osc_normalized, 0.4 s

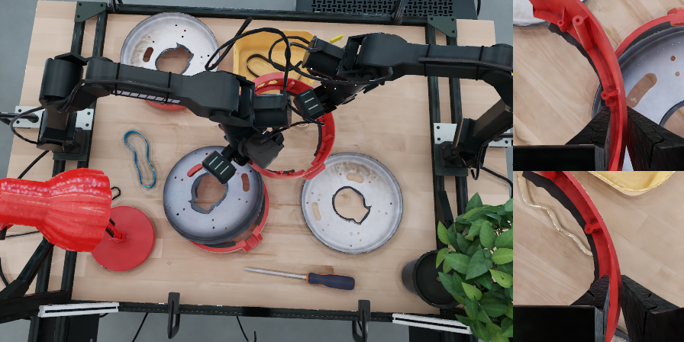R 87 -135 119, 3 20 -98, 54 -83 -15, 7. L -52 26 143, -25 -21 -95, -75 66 5, 8. Camera -273 17 1012, 22 0 -98, 3 -100 1

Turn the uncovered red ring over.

[0.002, -0.008, -0.012, -0.017, -0.006, 0.002, 1.00, -0.002, 0.001, 0.010, -0.005, 0.001, -0.001, -0.41]
